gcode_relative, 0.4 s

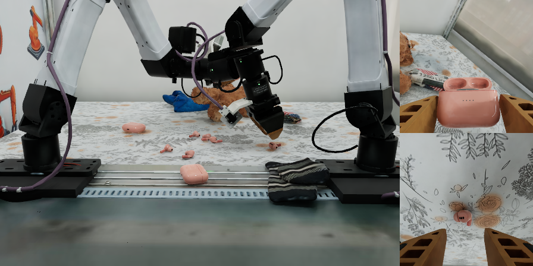R 182 -147 41, 7 -33 -94, 98 20 0, 37. L 382 -88 161, 43 -90 -11, -73 -41 55, 60. Camera -617 -5 263, 96 3 -27, 3 -100 0

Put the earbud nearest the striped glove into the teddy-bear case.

T1 G91 G1 X-0.9 Y-1.7 Z-9.9 A0.3 B-0.2 C-0.5 S37.6
T2 G91 G1 X0.0 Y0.0 Z0.0 A0.0 B0.0 C0.0 S50.4
